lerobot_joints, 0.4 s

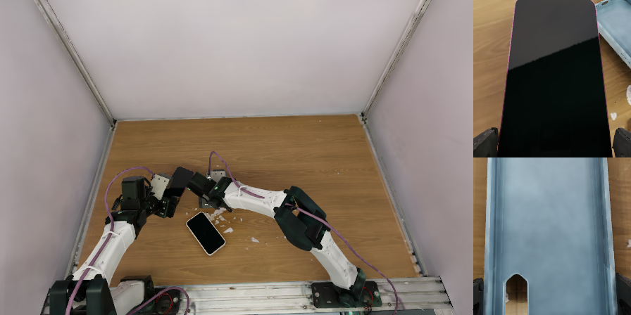R joints 57 131 102 -41 21 51, 333 91 34, 47 6 -88, 5 -100 -4, 76. L joints 0 66 33 -16 17 18, 308 254 104, 64 -30 -71, -42 -91 1, 71. Camera -123 17 952, 57 0 -82, -3 -100 -2
{"right_j1.pos": 57.3, "right_j2.pos": 130.9, "right_j3.pos": 102.0, "right_j4.pos": -41.4, "right_j5.pos": 21.2, "right_j6.pos": 50.6, "right_grip.pos": 86, "left_j1.pos": 0.4, "left_j2.pos": 65.7, "left_j3.pos": 33.4, "left_j4.pos": -15.5, "left_j5.pos": 17.4, "left_j6.pos": 17.7, "left_grip.pos": 80}

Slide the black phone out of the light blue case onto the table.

{"right_j1.pos": 57.6, "right_j2.pos": 132.8, "right_j3.pos": 100.4, "right_j4.pos": -39.4, "right_j5.pos": 26.5, "right_j6.pos": 52.6, "right_grip.pos": 41, "left_j1.pos": 0.4, "left_j2.pos": 65.5, "left_j3.pos": 33.2, "left_j4.pos": -15.3, "left_j5.pos": 17.4, "left_j6.pos": 17.6, "left_grip.pos": 35}
